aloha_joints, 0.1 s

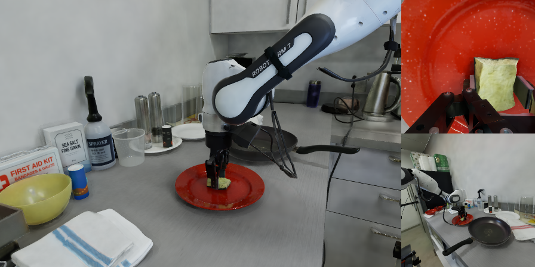R joints 15 39 -14 -95 11 133 -8, 686 32 21, 0 1 -100, -7 100 1, 47. Camera 422 594 387, 47 -82 -33, -87 -49 -2
[0.259, 0.682, -0.249, -1.651, 0.199, 2.316, -0.132, 0.55]

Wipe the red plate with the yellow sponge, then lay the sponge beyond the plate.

[0.219, 0.676, -0.259, -1.667, 0.195, 2.319, -0.160, 0.09]
